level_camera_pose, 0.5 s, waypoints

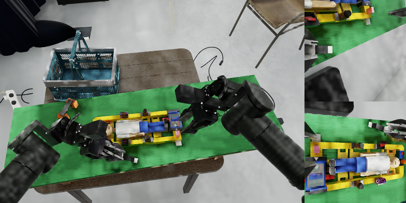R 109 705 369, -50 86 -6, -11 0 99, 39. L -111 750 282, 72 68 -12, -18 1 -98, 16. Camera 937, 0 84 55, 100 0 0
R527676342450586494489500599039 L472687321572568488482501402016

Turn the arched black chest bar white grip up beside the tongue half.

R527676342450586494488500599040 L472691321573568487482500402000
